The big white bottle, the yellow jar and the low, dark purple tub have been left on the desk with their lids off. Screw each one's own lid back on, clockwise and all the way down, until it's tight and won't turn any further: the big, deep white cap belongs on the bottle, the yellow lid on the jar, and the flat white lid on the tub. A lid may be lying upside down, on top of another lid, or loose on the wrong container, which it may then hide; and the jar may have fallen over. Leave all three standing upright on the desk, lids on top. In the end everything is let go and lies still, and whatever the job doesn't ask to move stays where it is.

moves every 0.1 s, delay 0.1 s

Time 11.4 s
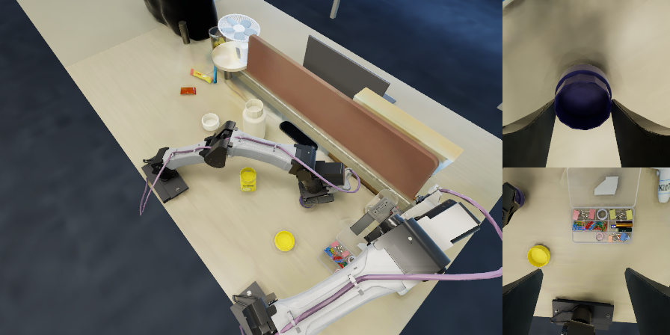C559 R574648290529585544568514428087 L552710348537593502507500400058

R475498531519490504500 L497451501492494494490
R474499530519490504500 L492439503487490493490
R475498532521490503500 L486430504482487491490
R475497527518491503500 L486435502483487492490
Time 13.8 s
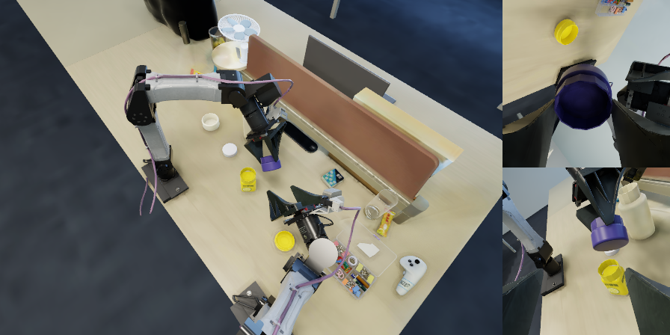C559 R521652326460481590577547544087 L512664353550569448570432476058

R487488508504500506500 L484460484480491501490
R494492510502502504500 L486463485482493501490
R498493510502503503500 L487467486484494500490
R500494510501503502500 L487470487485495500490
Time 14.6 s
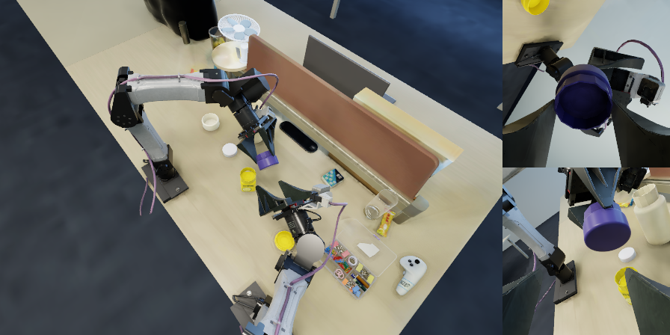C559 R515651330460477589572552546087 L509654348556559442574433503058

R500485508504502498500 L486474487490499498490
R501485507504502498500 L487476488491500498490
R503485506504502498500 L488478489493501497490
R503486505504501498500 L490481490494501497490
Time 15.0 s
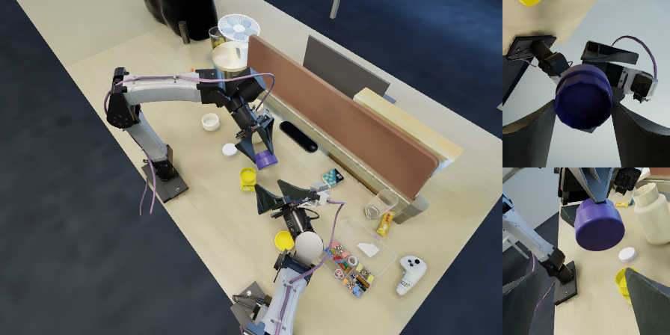C559 R514651331460477589573552546087 L508652347557557441575434509058

R503486505504501498500 L490482491495502497490
R502485504504501498500 L489482491496502497490
R502484503504501498500 L489482491496502496490
R502484503505501498500 L490482491496503496490
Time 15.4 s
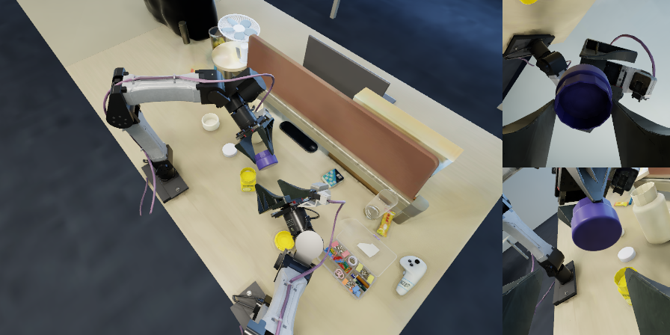C559 R515652331461478589572552545087 L508652347558557441575435510058

R502484503505501498500 L490482492496502496490
R502484503504501498500 L490482492496502496490
R502484503504501498500 L490482492496503496490
R502484503504501498500 L490482492496503496490
R502484503505501498500 L490482492496503496490
R502484503505501498500 L490482492496502496490
R502484503504501498500 L490482492496502496490
R502484503504501498500 L490482492496503496490
R502484503505501498500 L490482492496503496490
R502484503505501498500 L490482492496503496490
R502484503504501498500 L490482492496502496490
R502485503504501498500 L490482492496502496490
R502484503504501498500 L490482492496502496490
R502484503505501498500 L490482492497503496490
R502484503505501498500 L490482492497503496490
R502484503504501498500 L492484493497503497490
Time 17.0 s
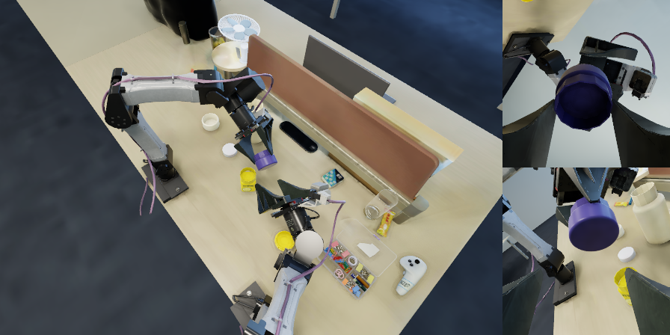C559 R515652331461478589572552545087 L507651346558556441575434511058

R502485503504501498500 L493487494497502498490
R502485503504501498500 L494487494497502498490
R502485503504501498500 L494487494497502498490
R503483513508501497500 L494487494497502498490
R503481523511500497500 L494487494497502498490
R501481528509501498500 L494487494497502498490
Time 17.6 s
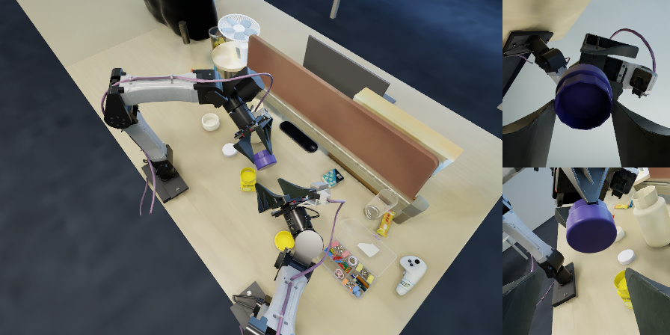C559 R515651333460475588573550547087 L507650346558555440574434511058

R499482526506501499500 L494487494498502498490
R498479522506502498500 L494487495498502497490
R500479519506503498500 L495488496498502497490
R500481516506503498500 L495488497498501497490
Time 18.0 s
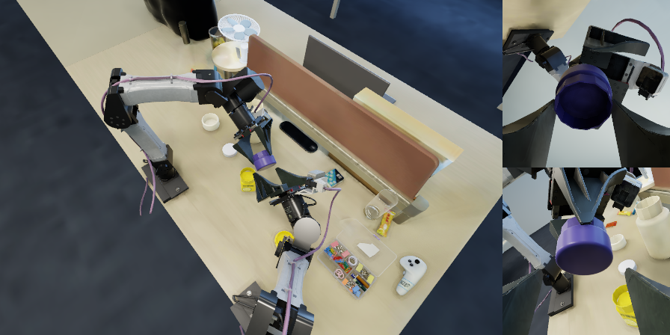C559 R513649340458473587572548550087 L506650346557555440575434511058

R500483514505503498500 L496489497498501497490
R500485514504502499500 L496489497
R500484513504502499500 L496490497
R500485513503502499500 L497491498
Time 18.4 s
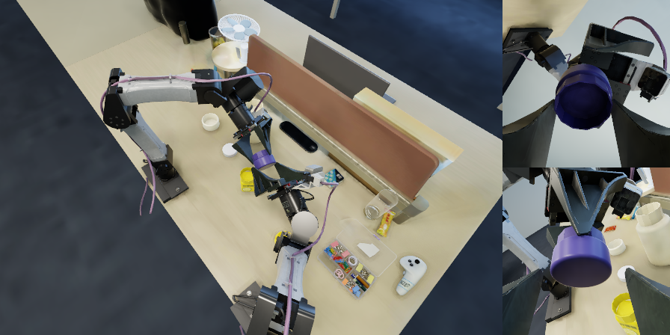C559 R512648343459472587573547550087 L506649345558555439574434511058

R500484512503502499500 L497492498
R501485510504502498500 L497492498
R502486507504501498500 L497492498
R502487506504501499500 L497492498
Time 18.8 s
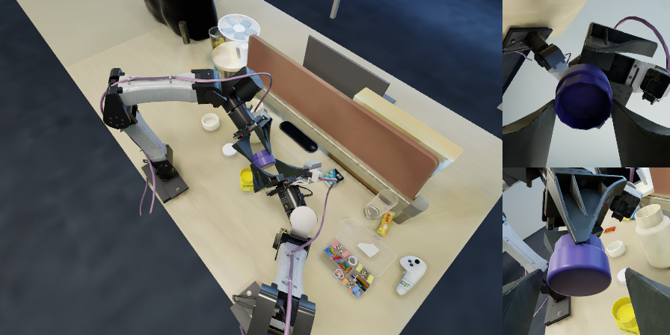C559 R512648345460472587573547549087 L506649345558554439574434511058

R501487505504501499500 L497492498
R501486505504501499500 L497493498
R501485504504501499500 L498495499
R501485504504501499500 L499498499
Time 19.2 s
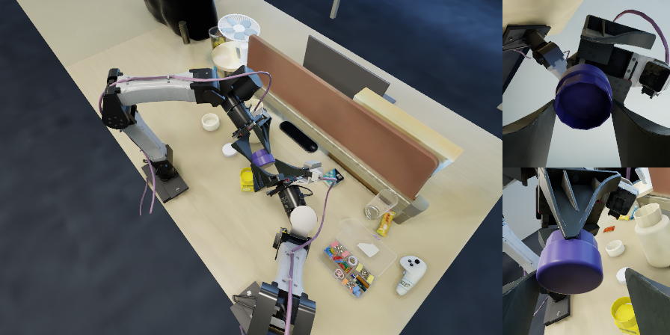C559 R512648346460473587573547549087 L505648345558553438573433511058

R501485504504501499500
R501485504504501499500
R501485504504501499500
R501485504504501499500
R501489503504501499500
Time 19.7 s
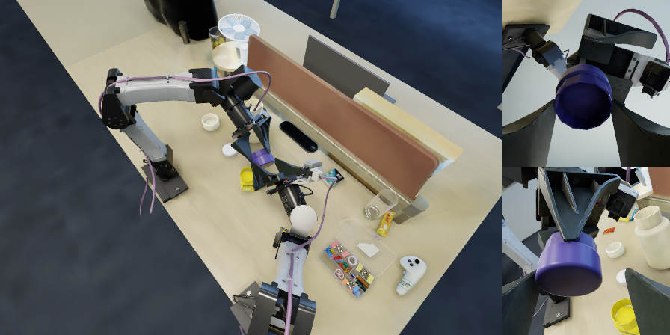C559 R512646346460472587574547549087 L505647345558553438573432511058

R501494502
R500497501
R500497500
R500497500
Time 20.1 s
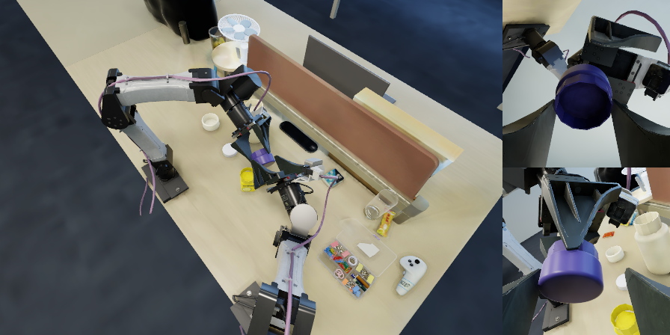C559 R512645347461470587574546549087 L505647345558552438573432511058

R500497500
R500497500
R500497500
R500497500
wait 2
R499503500
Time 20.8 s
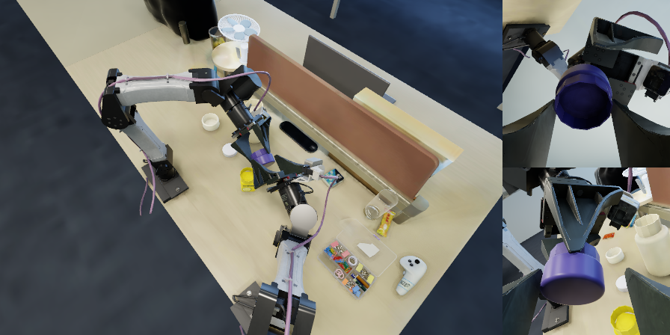C559 R512644347461470587574545550087 L505647345558552438573432511058

R499506499
R499510499
R499512499
R499513499497500501500
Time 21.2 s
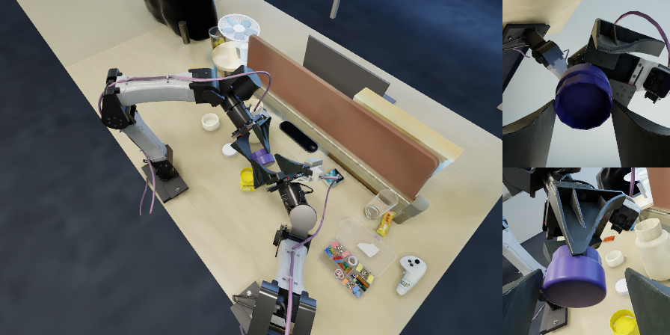C559 R512643347460468586575543551087 L505647345558552438573433511058

R499513498496500501500
R499513498496500501500
R499512498496500501500
R499513498496499501500
R499512498496499501500
R499512498496499501500
R499512498496499501500
R499512498496499501500
R499512498496499501500
R499512498496499501500
R499512498496499501500
R499512498496500501500
R499508498
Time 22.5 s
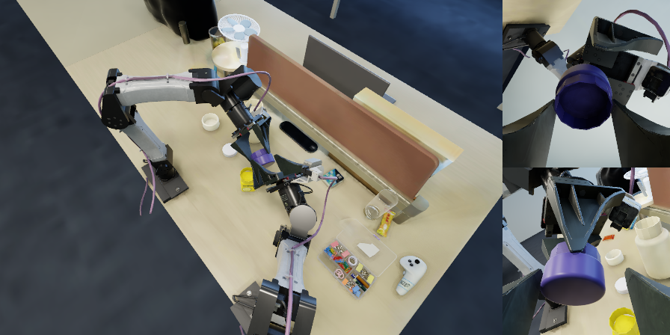C559 R512645346460469586575543551087 L505647345558552438573433511058

R500504499
hold
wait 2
R496497496
R491493494
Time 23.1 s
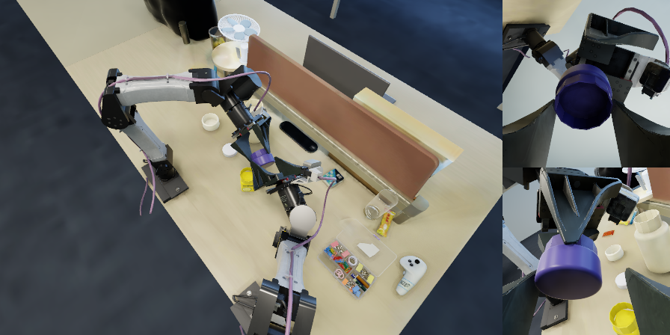C559 R512647346460471587574545549087 L505647345558552438573433511057

R492491494
R495488495504501499500
R499492498503501500500
R500494498
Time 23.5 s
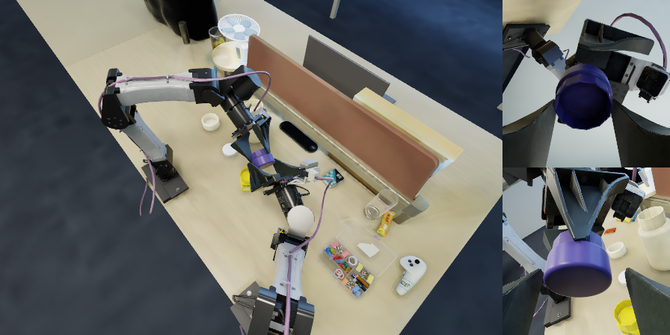C559 R510647345459472587574546550087 L505647345558552438573433511057

R499494498
R499494498
R499494498
R499494498
R499494498
R500494498
R500495499
R500496499
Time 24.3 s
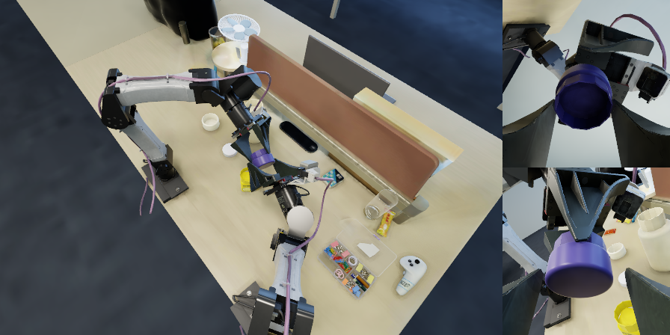C559 R510646345460471587574545550087 L505647345558552438573433511057

R500497499
R500497499
R500497499
R500497499
R500497499
R500497499
R500497499
R500498499
R500498500
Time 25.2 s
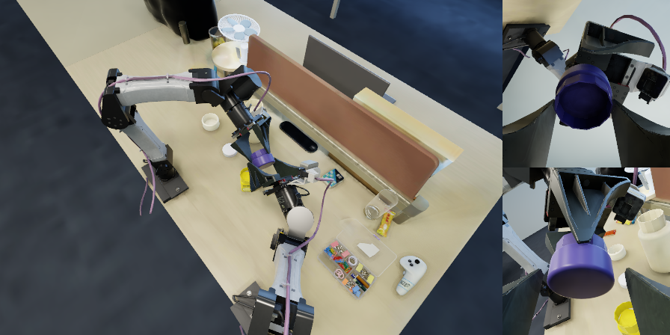C559 R510645345460471587574545550087 L505647345558552438573433511057

hold
hold
R500499500500500500460
R500499500500500500460
R500499500500500500460
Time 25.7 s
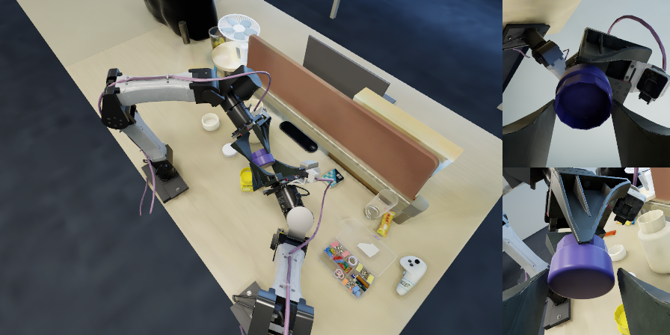C559 R510645345460470587574545550065 L505647345558552438573432511057

R500500500500500500460
R500500500500500500460
R500500500500500500460
L500500500500500501531
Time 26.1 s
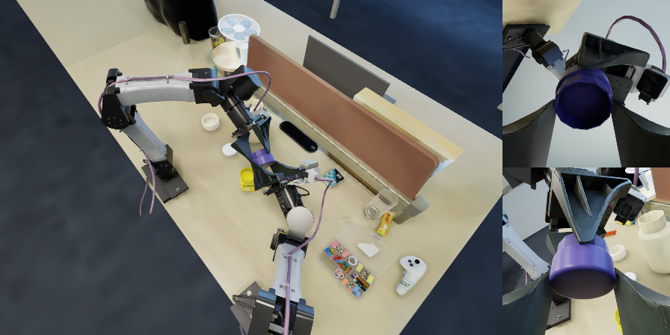C559 R510645345460470587574545550060 L505647345558553438573432511057

L500500500500500501531
L500500500500500500526
hold
hold
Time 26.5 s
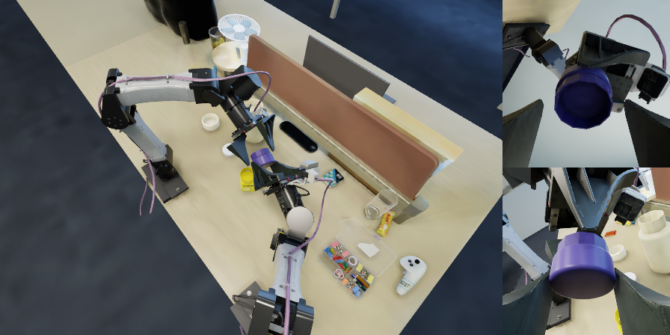C559 R510645345460470587574545550060 L505647345558552438573432511087

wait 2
L499499506
L497498510
L493495519
L492491526
L490488532503499497500
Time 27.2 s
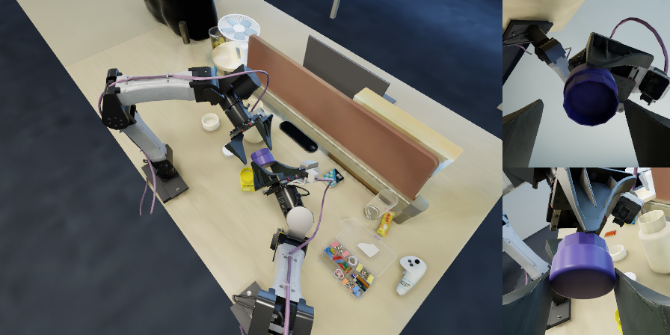C559 R510645345460470587574545550060 L503648347556554437576436513087

L490486533503499496500
L488499533505495501500
L486511531507491506500
L486522527509488511500
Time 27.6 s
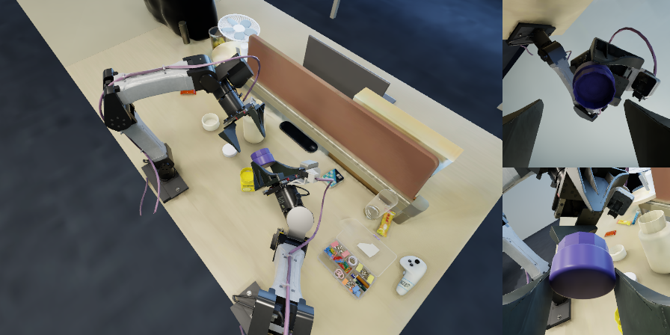C559 R510645345460470587574545550060 L498648357557557441578440517087

L485530526511486514500
L485538528511484517500
L486542532511482520500
L484542534510481521500
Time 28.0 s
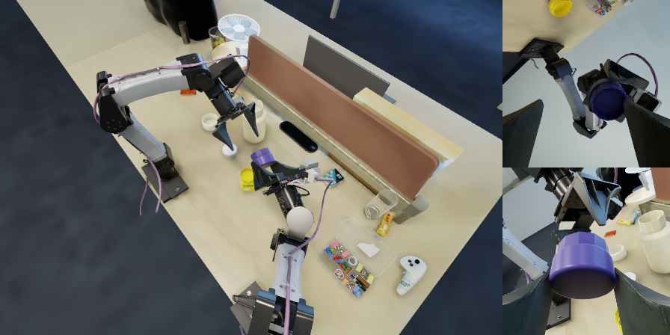C559 R510645345460470587574545550059 L493654363555568452583449522087

L482542536510481521500
L487531528508485515500
L485530527508486515500
L480532527508486516500
